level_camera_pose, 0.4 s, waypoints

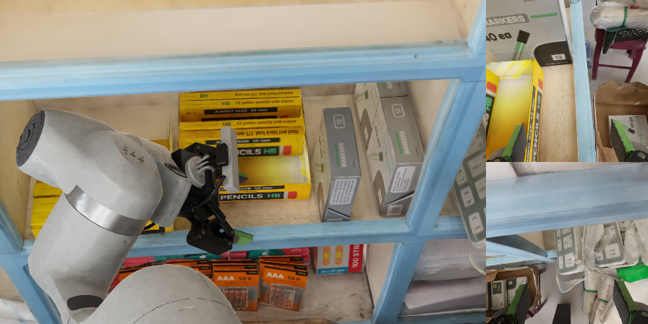R 347 634 468, 2 87 50, 100 -1 -3, 88. L 4 878 523, 71 69 14, 8 13 -99, 87. Camera 941, 0 82 57, 100 0 0
R587658367502587550600499497088 L501720381571569514508513401087

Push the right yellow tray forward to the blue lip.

L504720391580559509507507400088
